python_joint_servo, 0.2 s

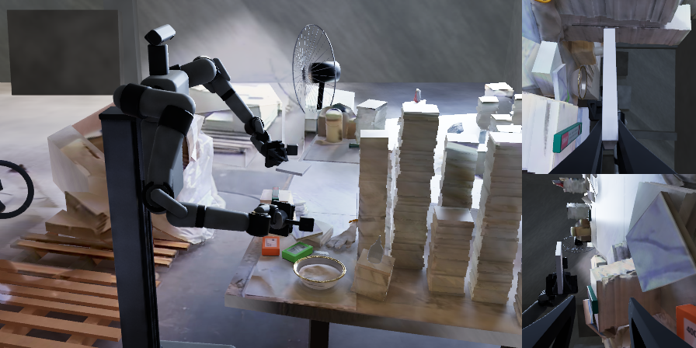R joints 7 36 -5 -103 104 62 -5, 408 -78 136, 31 92 -23, -8 -22 -97, 41. L joints -18 87 -53 -100 123 29 -56, 366 254 198, 59 -80 -8, 4 -7 100, 10. Camera 504 -1749 881, -11 93 -34, 99 11 0
right.servo_j([0.129, 0.635, -0.084, -1.793, 1.812, 1.087, -0.094])
right.gripper.move(0.041)
left.servo_j([-0.316, 1.512, -0.921, -1.745, 2.140, 0.498, -0.985])
left.gripper.move(0.010)

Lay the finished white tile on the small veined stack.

right.servo_j([0.097, 0.624, -0.094, -1.712, 1.725, 1.089, -0.136])
right.gripper.move(0.042)
left.servo_j([-0.277, 1.533, -0.892, -1.618, 2.089, 0.559, -1.101])
left.gripper.move(0.000)
